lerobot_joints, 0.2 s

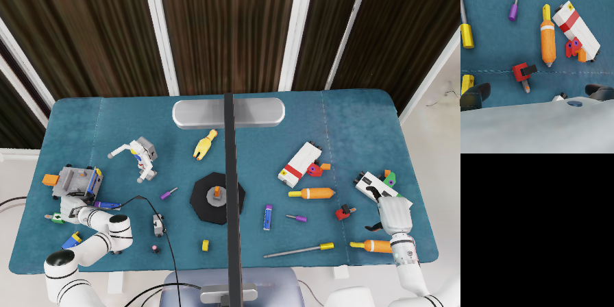R joints 6 -70 4 -83 -83 82 -1, 345 -441 160, 46 42 -78, 88 -7 48, 106, tips -15 67 144, -23 161 147, -24 69 86, -40 74 74, -55 78 62. L joints -41 -98 -38 -60 -6 72 15, 494 463 60, 74 -20 -65, 20 98 -7, 4, tips -14 99 110, 3 109 146, 10 72 83, 28 75 80, 45 79 71. Camera -43 0 1238, 49 -2 -87, -6 -100 -1
{"right_j1.pos": 5.7, "right_j2.pos": -69.7, "right_j3.pos": 4.2, "right_j4.pos": -83.1, "right_j5.pos": -82.9, "right_j6.pos": 81.5, "right_j7.pos": -1.2, "right_grip.pos": 100, "right_thumb_x.pos": -15.0, "right_thumb_y.pos": 67.3, "right_thumb_z.pos": 143.7, "right_index_x.pos": -22.8, "right_index_y.pos": 160.9, "right_index_z.pos": 147.0, "right_middle_x.pos": -23.8, "right_middle_y.pos": 68.8, "right_middle_z.pos": 85.9, "right_ring_x.pos": -39.5, "right_ring_y.pos": 74.4, "right_ring_z.pos": 73.5, "right_little_x.pos": -55.4, "right_little_y.pos": 77.6, "right_little_z.pos": 62.1, "left_j1.pos": -40.7, "left_j2.pos": -97.7, "left_j3.pos": -37.9, "left_j4.pos": -59.7, "left_j5.pos": -6.4, "left_j6.pos": 72.2, "left_j7.pos": 14.8, "left_grip.pos": 3, "left_thumb_x.pos": -13.8, "left_thumb_y.pos": 99.4, "left_thumb_z.pos": 110.0, "left_index_x.pos": 2.9, "left_index_y.pos": 109.0, "left_index_z.pos": 145.9, "left_middle_x.pos": 10.2, "left_middle_y.pos": 72.4, "left_middle_z.pos": 83.3, "left_ring_x.pos": 28.4, "left_ring_y.pos": 75.3, "left_ring_z.pos": 79.8, "left_little_x.pos": 45.0, "left_little_y.pos": 79.3, "left_little_z.pos": 70.7}

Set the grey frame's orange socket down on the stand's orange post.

{"right_j1.pos": 5.7, "right_j2.pos": -69.7, "right_j3.pos": 4.2, "right_j4.pos": -83.1, "right_j5.pos": -82.9, "right_j6.pos": 81.5, "right_j7.pos": -1.2, "right_grip.pos": 99, "right_thumb_x.pos": -15.0, "right_thumb_y.pos": 67.3, "right_thumb_z.pos": 143.7, "right_index_x.pos": -22.8, "right_index_y.pos": 160.9, "right_index_z.pos": 147.0, "right_middle_x.pos": -23.8, "right_middle_y.pos": 68.8, "right_middle_z.pos": 85.9, "right_ring_x.pos": -39.5, "right_ring_y.pos": 74.4, "right_ring_z.pos": 73.5, "right_little_x.pos": -55.4, "right_little_y.pos": 77.6, "right_little_z.pos": 62.1, "left_j1.pos": -40.6, "left_j2.pos": -97.7, "left_j3.pos": -37.7, "left_j4.pos": -59.6, "left_j5.pos": -6.1, "left_j6.pos": 72.4, "left_j7.pos": 14.7, "left_grip.pos": 0, "left_thumb_x.pos": -13.8, "left_thumb_y.pos": 99.4, "left_thumb_z.pos": 110.0, "left_index_x.pos": 2.9, "left_index_y.pos": 108.7, "left_index_z.pos": 145.8, "left_middle_x.pos": 10.2, "left_middle_y.pos": 72.4, "left_middle_z.pos": 83.3, "left_ring_x.pos": 28.4, "left_ring_y.pos": 75.3, "left_ring_z.pos": 79.8, "left_little_x.pos": 45.0, "left_little_y.pos": 79.3, "left_little_z.pos": 70.7}
